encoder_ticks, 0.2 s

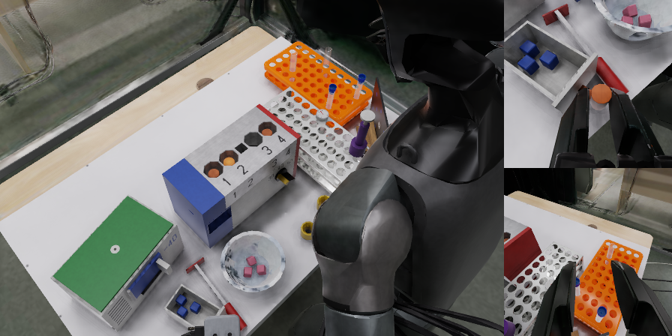R joints 17 -57 -29 -20 52 19 40, 259 -250 243, 79 49 -38, 52 -86 -2, 30. L joints 29 37 14 29 -19 -37 -57, 76 267 38, 60 -50 -63, -63 -77 1, 16. Camera -75 345 773, 41 -36 -84, -66 -75 0
2242,1398,1714,1825,2644,2264,2500,30,2382,2471,2210,2373,1836,1628,1400,16

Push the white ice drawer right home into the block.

2242,1398,1714,1825,2644,2264,2500,30,2497,2504,2239,2197,1784,1684,1410,0
